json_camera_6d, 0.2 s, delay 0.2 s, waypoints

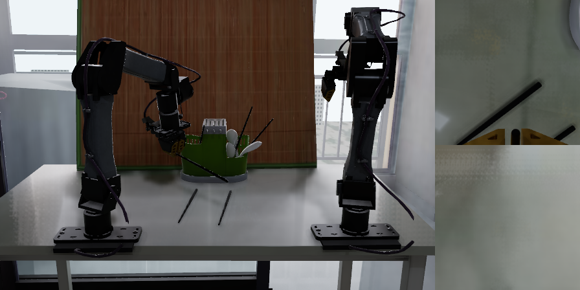R 372 -136 1234, -3 75 66, 100 1 2, 93. L -130 23 1282, 7 90 43, 71 -35 61, 5. Camera 483, 0 -97 -26
{"right": {"position": [0.372, -0.136, 1.234], "rotation": [-0.008, -0.659, 0.752, 1.000, 0.014, 0.023], "gripper": 0.093}, "left": {"position": [-0.130, 0.023, 1.282], "rotation": [-0.703, -0.256, 0.663, 0.707, -0.349, 0.615], "gripper": 0.005}}

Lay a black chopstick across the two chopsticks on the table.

{"right": {"position": [0.372, -0.136, 1.234], "rotation": [-0.008, -0.659, 0.752, 1.000, 0.014, 0.023], "gripper": 0.093}, "left": {"position": [-0.142, 0.103, 1.242], "rotation": [-0.758, -0.109, 0.643, 0.649, -0.229, 0.726], "gripper": 0.000}}
